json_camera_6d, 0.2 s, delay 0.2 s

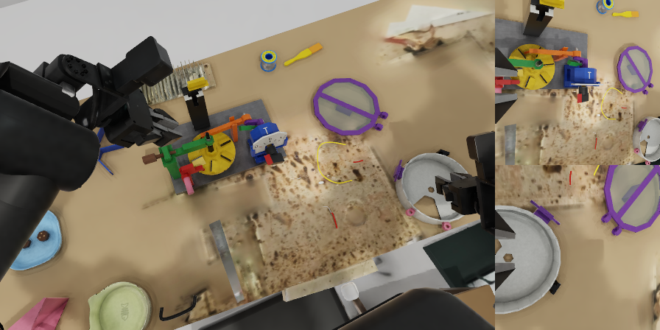R 436 36 729, 5 -20 98, 97 -23 -9, 25. L -137 -60 594, 48 16 86, 35 87 -36, 18. Camera 822, 0 -36 -93
{"right": {"position": [0.436, 0.036, 0.729], "rotation": [-0.246, -0.951, -0.186, 0.968, -0.232, -0.093], "gripper": 0.025}, "left": {"position": [-0.137, -0.060, 0.594], "rotation": [0.803, -0.473, -0.363, 0.350, 0.867, -0.355], "gripper": 0.018}}

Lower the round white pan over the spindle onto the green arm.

{"right": {"position": [0.537, 0.044, 0.749], "rotation": [0.007, -0.995, 0.102, 1.000, 0.007, -0.002], "gripper": 0.026}, "left": {"position": [-0.137, -0.060, 0.594], "rotation": [0.802, -0.474, -0.363, 0.351, 0.867, -0.354], "gripper": 0.018}}
